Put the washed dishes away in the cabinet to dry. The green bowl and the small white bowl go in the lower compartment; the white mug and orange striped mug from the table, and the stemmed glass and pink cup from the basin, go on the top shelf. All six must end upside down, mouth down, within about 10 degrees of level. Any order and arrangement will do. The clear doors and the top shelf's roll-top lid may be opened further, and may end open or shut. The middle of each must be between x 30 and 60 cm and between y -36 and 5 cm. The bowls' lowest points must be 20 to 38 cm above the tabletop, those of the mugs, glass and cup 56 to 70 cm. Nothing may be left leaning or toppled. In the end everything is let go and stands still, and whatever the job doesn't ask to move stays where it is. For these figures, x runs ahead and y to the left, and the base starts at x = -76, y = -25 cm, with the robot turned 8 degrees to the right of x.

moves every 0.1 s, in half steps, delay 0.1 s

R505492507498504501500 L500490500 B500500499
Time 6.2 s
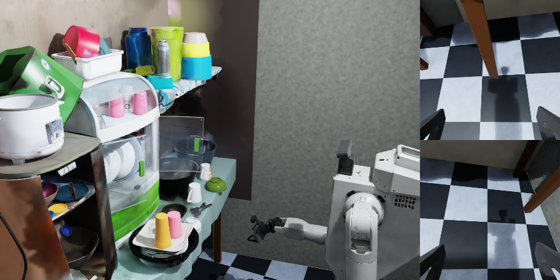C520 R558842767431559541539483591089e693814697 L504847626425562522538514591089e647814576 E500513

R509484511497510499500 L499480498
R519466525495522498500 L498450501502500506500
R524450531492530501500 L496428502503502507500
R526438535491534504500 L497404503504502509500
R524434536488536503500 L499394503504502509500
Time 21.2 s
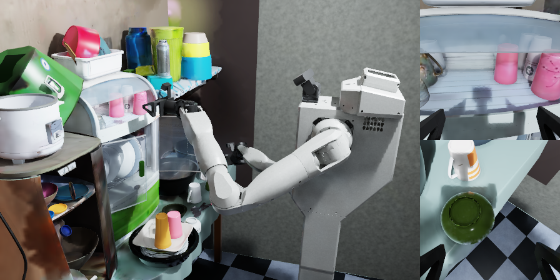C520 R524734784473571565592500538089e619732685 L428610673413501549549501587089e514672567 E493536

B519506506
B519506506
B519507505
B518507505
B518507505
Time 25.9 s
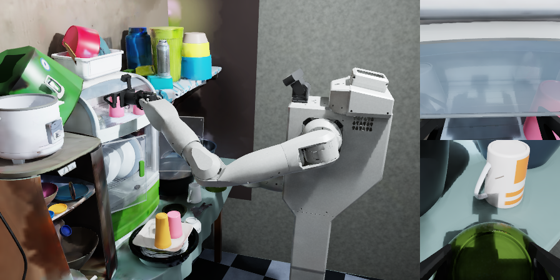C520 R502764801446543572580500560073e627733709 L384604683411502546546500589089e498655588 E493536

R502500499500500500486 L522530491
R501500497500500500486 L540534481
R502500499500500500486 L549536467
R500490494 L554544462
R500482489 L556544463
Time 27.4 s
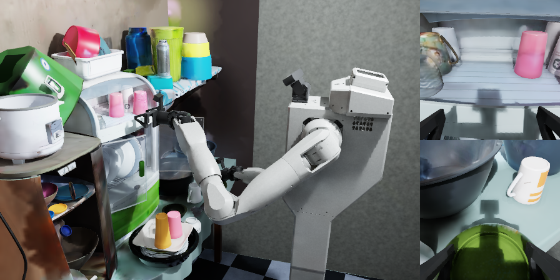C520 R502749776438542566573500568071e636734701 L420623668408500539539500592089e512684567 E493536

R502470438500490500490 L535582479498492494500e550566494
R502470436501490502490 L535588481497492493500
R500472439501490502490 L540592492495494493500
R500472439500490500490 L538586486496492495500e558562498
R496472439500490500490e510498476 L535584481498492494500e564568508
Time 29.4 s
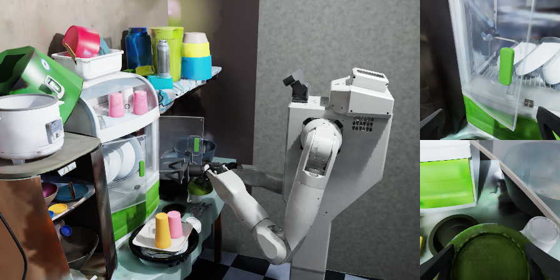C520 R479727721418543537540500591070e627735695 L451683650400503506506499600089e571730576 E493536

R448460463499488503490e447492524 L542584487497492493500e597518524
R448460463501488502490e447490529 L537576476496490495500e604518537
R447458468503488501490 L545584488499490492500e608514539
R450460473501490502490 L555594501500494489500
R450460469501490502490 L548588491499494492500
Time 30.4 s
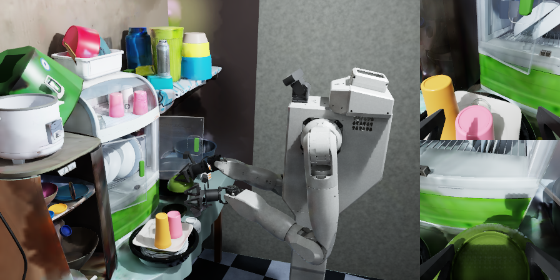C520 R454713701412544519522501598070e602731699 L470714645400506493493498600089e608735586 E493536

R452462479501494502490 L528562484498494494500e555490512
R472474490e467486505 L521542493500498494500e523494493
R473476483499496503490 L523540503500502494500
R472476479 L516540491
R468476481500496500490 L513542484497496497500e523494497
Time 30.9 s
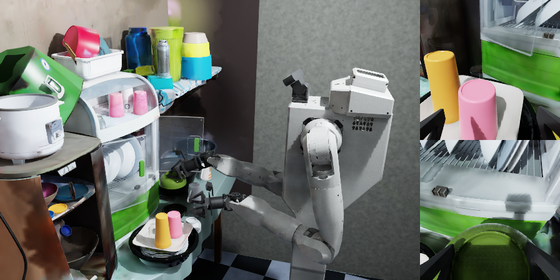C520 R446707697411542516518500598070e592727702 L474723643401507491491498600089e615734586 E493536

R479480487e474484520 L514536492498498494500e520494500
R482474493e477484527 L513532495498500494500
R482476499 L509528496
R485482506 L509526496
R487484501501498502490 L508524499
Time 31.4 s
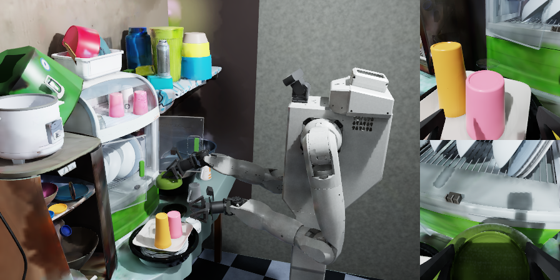C520 R441704692411543513515500599070e586725704 L475728641401507489489499599089e617734585 E493536

R487486499e485486526 L506520498
R487484499e483484531 L503520497498500496500
R487480505 L502520495
R488482507 L501518497e508496508
R486484504 L501516497e508496508
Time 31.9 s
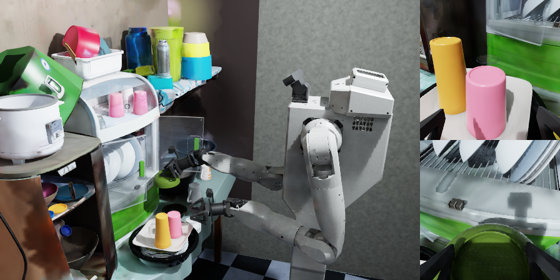C520 R438702691411543513514500599070e583722708 L474730641401507489489499599089e617734585 E493536

R492488501e489488520 L503516497
R496490502e494490522 L507514501
R497490503 L509514501
R499492507 L509512501
R499494503 L507512501
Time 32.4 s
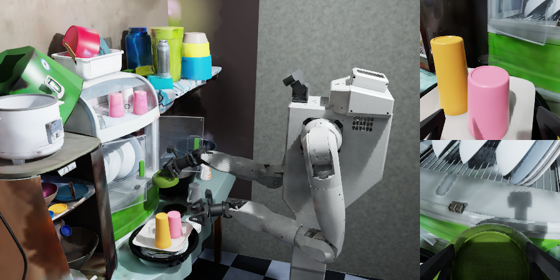C520 R437702691411544512514500599070e581721710 L473730640401507488488499599089e617734586 E493536

R499494503 L507510501
R501494502 L506510500
R501494502 L504508500
R501496502 L503504501
hold
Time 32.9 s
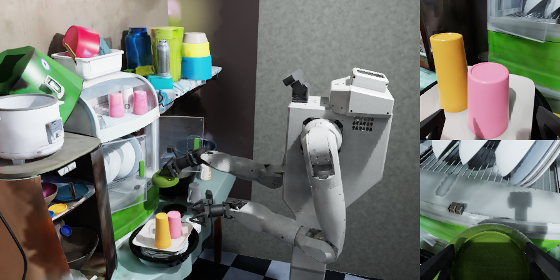C520 R437701691411543513514500599070e581721710 L474731640401508489489499599089e618733586 E493536

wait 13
R489498505 L494500496
R477500507 L487500495
R455500517 L471504493e484500520
R439498521e454462530 L457510490e474500522
R430496525e447456533 L450504489
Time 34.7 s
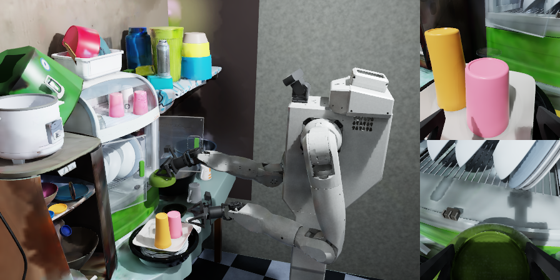C520 R431702694411543513514501599070e578719711 L471734639401509489489500599089e617734586 E493536

R429492532 L454498498
R433494532 L458496498
R439498521 L463498494
R463498509 L476494495
R470496500 L480494498
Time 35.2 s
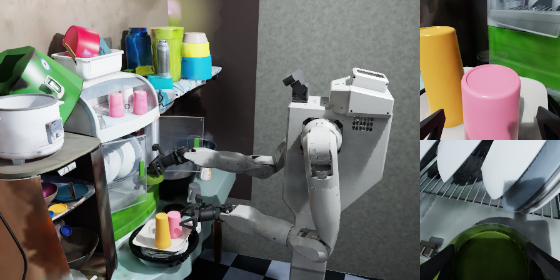C520 R416703702411543514516500599070e567710716 L462736637401509489489501599089e610734589 E493536

R466496497 L478496499
R473504498e480478509 L482496499
R477496503e480478510 L481492497
R477492503 L482494499
R480496509 L484494498
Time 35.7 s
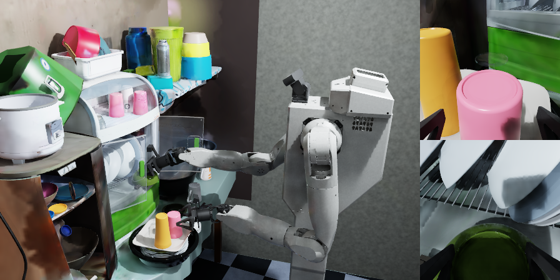C520 R410704700410543513514500599070e562706716 L459736637401509489489501599089e607735590 E493536

R483500505 L486492497
R485502500 L486494497
R486498502 L486496497
R487500499 L486494497
R487502499 L487492499
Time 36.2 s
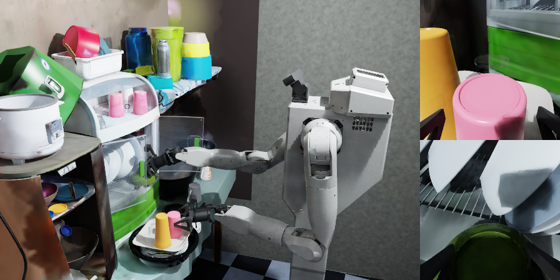C520 R407705703411543513515500599070e559704716 L456736637401509489489501599089e605735590 E493536

R491502499 L488494498
R494502500 L488494498
R496502500 L492494497
L495494498
L495494498
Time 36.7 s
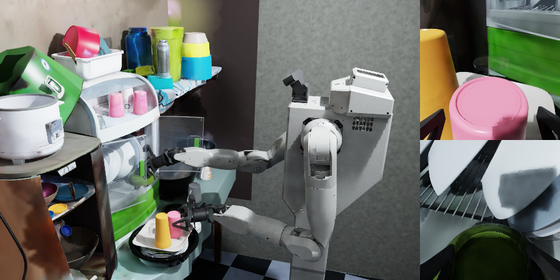C520 R405705703410543513514501599070e558703716 L455736637401509489489500599089e604735591 E493536

L495494498e491498493
L495494498
L497494497
L500496500
hold
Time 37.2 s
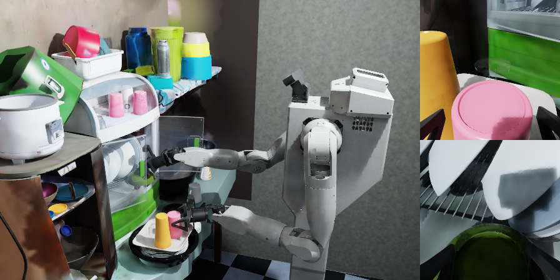C520 R405705703410542513514501599070e558703716 L454736636401509489489500599089e603735590 E493536

hold
R501500502500498500514 L501496502500498500460
R501498502500498500514 L501496502500498500460
R500498500500500500511 L499496503500500500475
R501494497 L498496501500500500484
R511490495 L500496500500500500484
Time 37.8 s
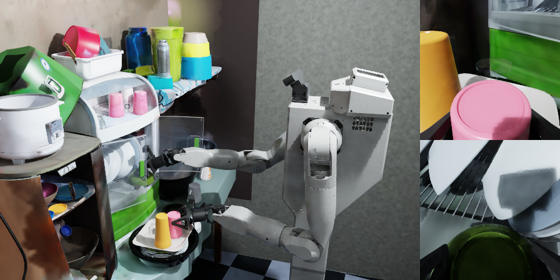C520 R405706702410542513514500599083e559703716 L454736636401509488488500599066e603735590 E493536

R523486497 L500496500500500500484
R543480495 L500490500
R561486496 L501484502
R573496504 L500462506
R576506510 L500444511500502500490
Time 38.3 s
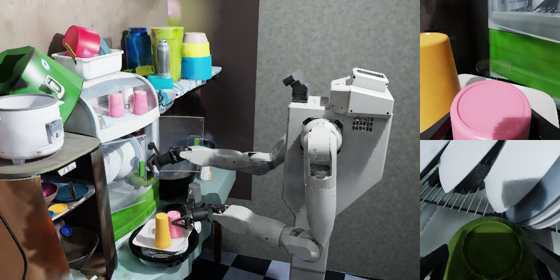C520 R413701701410541513514500599083e564707718 L454735636401509488488500599066e602735590 E493536

R569512514 L499426518501504502490
R563516517500498500500e556522540 L499420522501506502490
R548512512e544512538 L499434518
R546508517 L497434519503504501490
R550508516 L496430521501506502490
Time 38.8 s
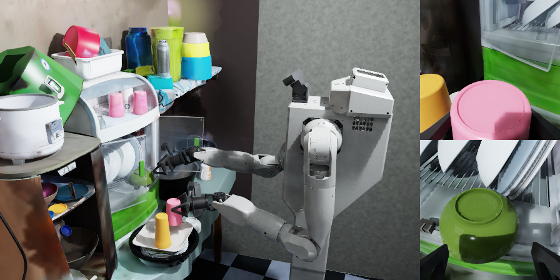C520 R428704705410541512513499599083e577714725 L454720640401509491491501600066e600735591 E493536

R546508507 L496430521501506502490
R548516510498500501500 L494426518501506502490
R552514515e550506537 L492426516501508502490
R548514517e547502541 L492430516501508502490e464496498
R548510521503500501500 L489426515501508502490
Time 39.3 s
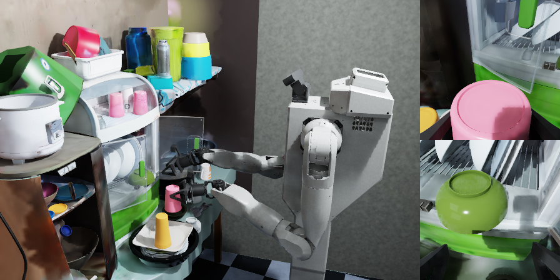C520 R439706707410541512513501599083e587717730 L453705645400509497497501600066e595734593 E493536

R551510518 L488422514501508502490
R546506511500498504500 L488428507502506504490
R548518512 L488426512502506504490
R551518518 L488426514500508500490
R547516515 L488428514501508502490e450490495
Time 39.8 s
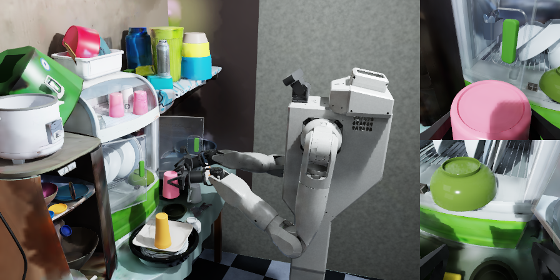C520 R450709710409539512513500599083e598718737 L450689650400509504504501600066e586733595 E493536

R547510513501500502500 L489422511502508504490e447488492
R549512514 L487424510499510503490
R547512513499498503500 L489430511499508503490
R548516517 L489426511500508504490
R550514516 L488424514501510502490
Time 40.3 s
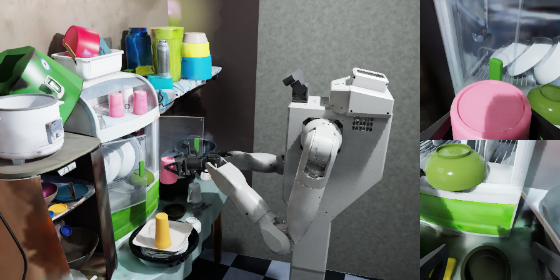C520 R461712714408537512513500599083e611719742 L448673653401508512512501599066e574731595 E493536

R547512513501500502500 L489428511501508502490
R548514512 L489422509502508504490
R550516511501498502500 L490422513501510502490e437474500
R547512513 L490428513501508502490e439474495
R546514517 L488420507500506504490
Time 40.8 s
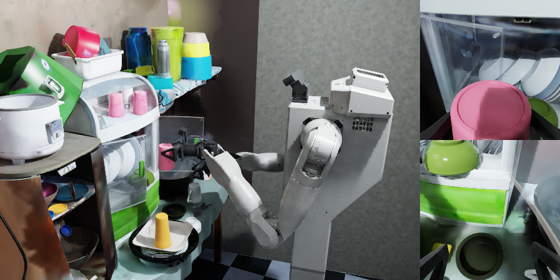C520 R473716717407536511512500599083e623718747 L445658657402508520520500598066e562727598 E493536

R550512516499498503500 L489422509500508504490
R546512511 L490430513501508502490
R549518514 L488428512501508502490
R549516514501498502500 L488424514501508502490e435460501
R546510511 L489430515501508502490e435460490
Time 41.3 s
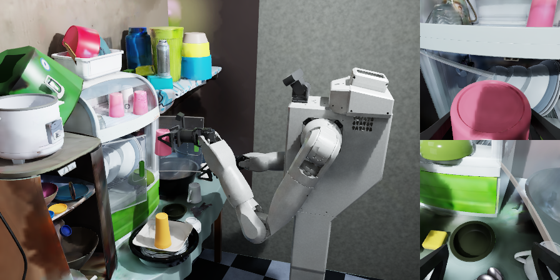C520 R483719721407534511512501599083e635715752 L443641660404507527527501596066e548720599 E493536

R545516518 L487426510499506503490
R543514519501500502500 L484426509499506503490
R537510517 L483430507497506503490
R529516527 L482424503498504505490e425436462
R520514537501498502500 L479426507499506503490
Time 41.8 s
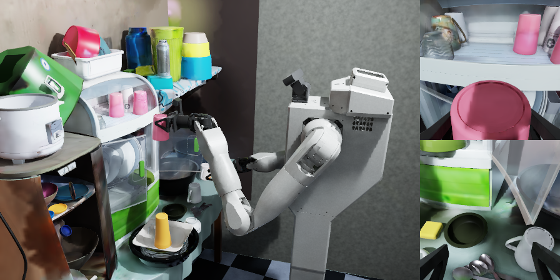C520 R493722726406532511511500599083e646710756 L440626664406506533533501594066e531708594 E493536

R513510540 L481432506499506503490
R513516551e527480513 L477428501499502503490e443436483
R513520557498498501500e529478512 L476428510499504503490
R511516543 L480446504
R514520544500500500500 L478452499501502502490e466452486
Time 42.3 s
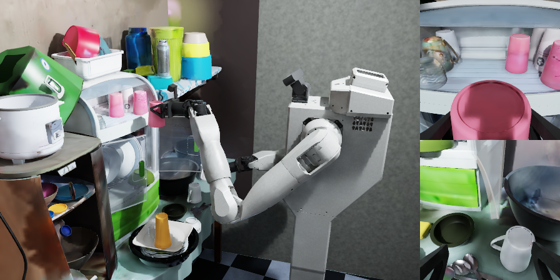C520 R496725740405530511511500599083e653705760 L434609668408504538538502592066e516693590 E493536

R512518554 L478458509e463446483
R515520567501500502500 L472462510
R515524578503500501500 L472452496502498504490
R515522572502498504500 L483470501e478462479
R516522569 L490484502e481466471
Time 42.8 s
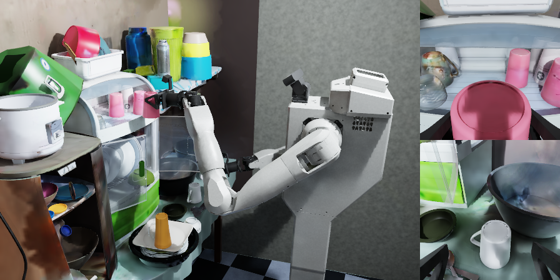C520 R498729752404527509509500600083e657700764 L430602670408505540540502592066e510685589 E493536

R516524569e517486504 L494492496
R516522569501500502500e516490502 L493488488
R514520570 L495494493
R514524566499500503500 L497496497e489478470
R515524567 L498496496e488474462
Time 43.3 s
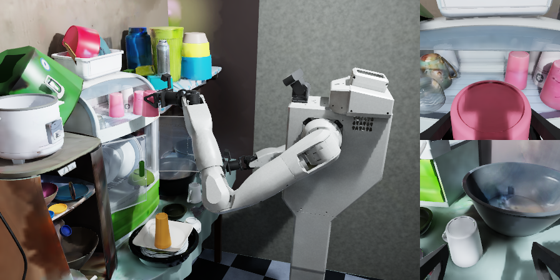C520 R501734770403524509509500600083e660696766 L429602671409505540540502592066e508681585 E493536

R513520573501500502500 L496492491
R510516572501498502500 L495490489
R510516572499500503500 L502500504
R511516573500500504500e497504497 L504504509e491476469
R510518572e493508494 Le489472463
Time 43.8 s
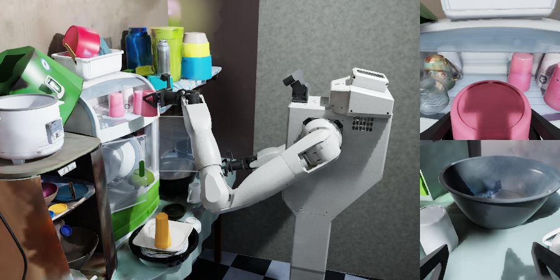C520 R505741788403523507507500600083e660694768 L429602671409505540540501591066e507678581 E493536

R509518574 L496492491
R508518566499500503500 L495488487
R506514567 L502502506
R506516571500502504500 L504508509e494478474
R504514572 L502502504e492474471
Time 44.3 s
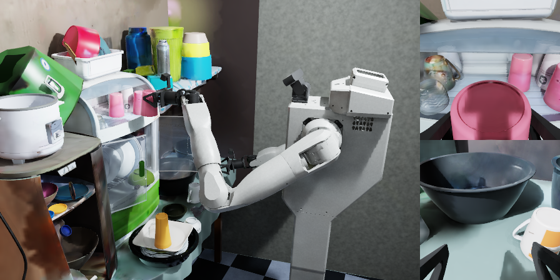C520 R508745805402521507507500600083e657695768 L429601670408505540540502592066e505675577 E493536

R503516570 L496490491
R501514565499500503500 L496488491
R500510561 L502502506
R496504536e477514492 L503508507e495482478
R495502530e477514492 Le494478476
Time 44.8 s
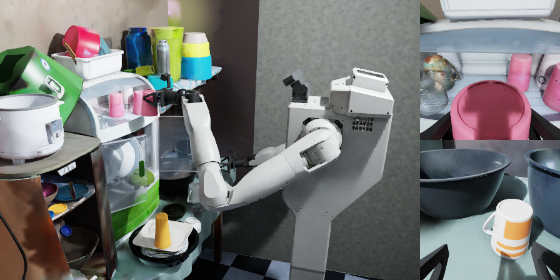C520 R509750821402519507507500600083e651697768 L429601670408505540540502592066e504673574 E493536

R495508524499498503500 L497492493
R497506523 L497488493
R494500522 L502500504
R495500519 L502506506
R494498518 L502502504e496482480
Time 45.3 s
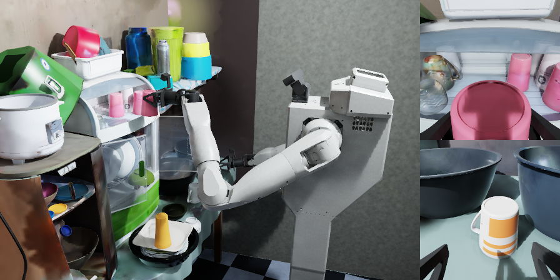C520 R509752827402518507507500600083e646700767 L429601670408505540540502592066e504670572 E493536

R495500513 Le496478480
R490502508 L498492494
R490500508 L498490494
R490500508 L502500504
R490500508 L502502506
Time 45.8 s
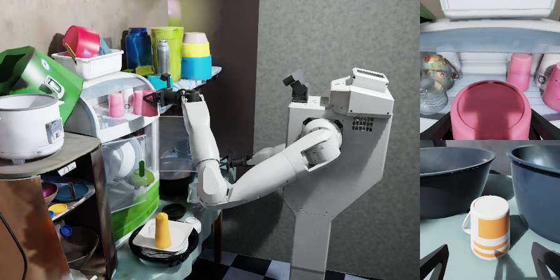C520 R508753830402519507507500600083e643701767 L429601670408505540540502592066e503669570 E493536

R492500508 Le497484484
R491498504501500502500 Le497482484
R494496500 L498494494
R497496497 L498494496
R498498496
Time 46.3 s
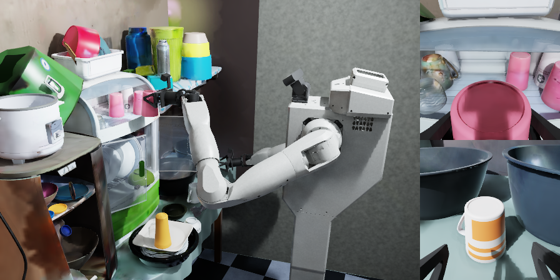C520 R507754832402518507507500600083e640701767 L429601670408505540540502592066e503667568 E493536

hold
R498498496
R498498496
hold
hold
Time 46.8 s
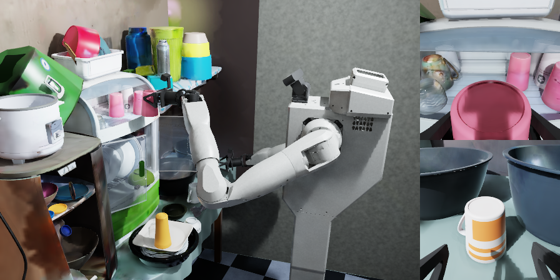C520 R507754832402518507507500600083e640701767 L429601670408505540540502592066e503667568 E493536

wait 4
R491498499500500500507 L491500504
R485498500500500500507 L480502510
R466498497 L459504521
R455500497 L444504528
R449500498 L438502533
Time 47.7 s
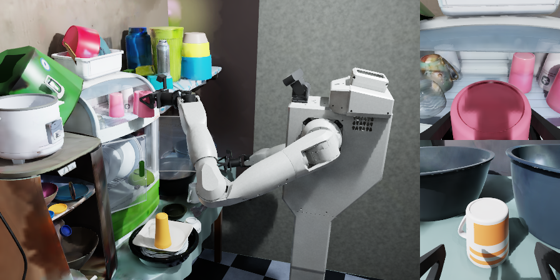C520 R503755831402518507507499600089e636702766 L423603672408505539539502592066e502665570 E493536

R449498498 L440502534
R455498502 L437502531
R460498504 L438502533
R467498505 L439502530
R472498505 L443502530
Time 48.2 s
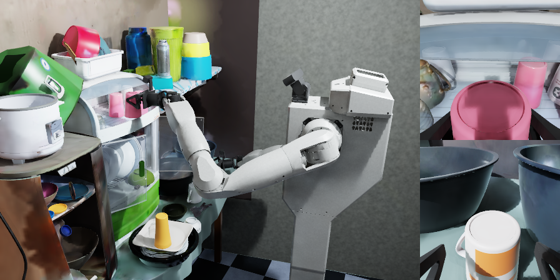C520 R492756831402518507507500600089e625704765 L406605679408505539539502592066e500661577 E493536

R476500504 L454512526e498496538
R478500505 L465524521e502506530
R480498504 L473536522
R482498503 L472548521
R486496502 L464538522
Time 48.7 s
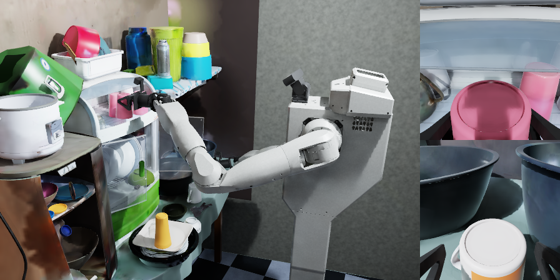C520 R487757831402518507507500600089e618705763 L396609683408504539539502592066e499659584 E493536

R488496503 L458522524
R492498501 L454506526
R493498503 L455490528
R496498502 L455488528
L455490528
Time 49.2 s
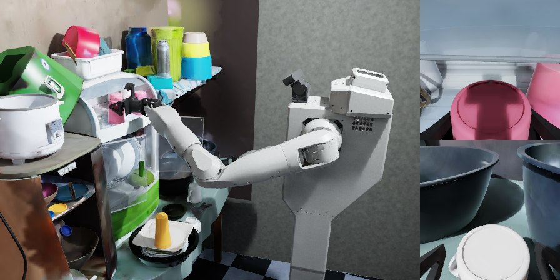C520 R485757831402518507507500600089e615705763 L383614688408505539539501592066e498656592 E493536

L460496528
L465498525e501480549
L482496519e501490534
L486498519
L485496517
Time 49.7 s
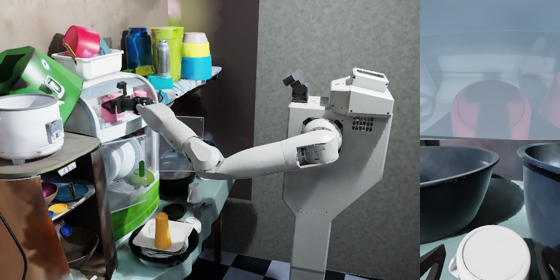C520 R485757831402518507507500600089e615705763 L376615692408505539539501592066e498652600 E493536

L485496511
L490494513
L491498515
L492500512
L496504510
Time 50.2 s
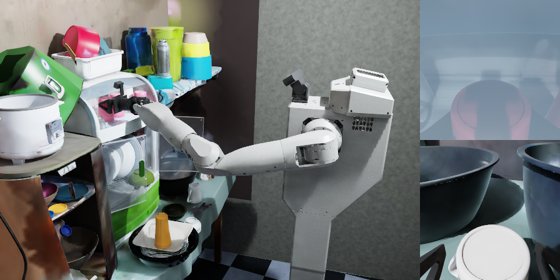C520 R485757831402518507507500600089e615705763 L372615693408505539539501592066e498649603 E493536

L498508510
L499510509
L501510508
L501510508
L503508507
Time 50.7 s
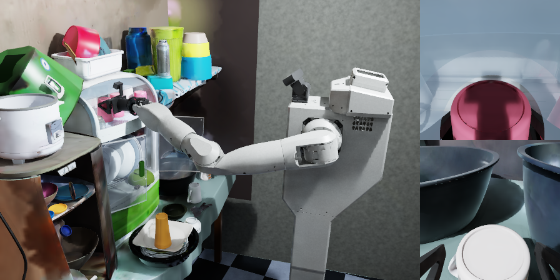C520 R485757831402518507507500600089e615705763 L371615694408504539539501592066e498649604 E493536

L502506506
L502506506
L503504507
L502502506
L502502506
L502500504
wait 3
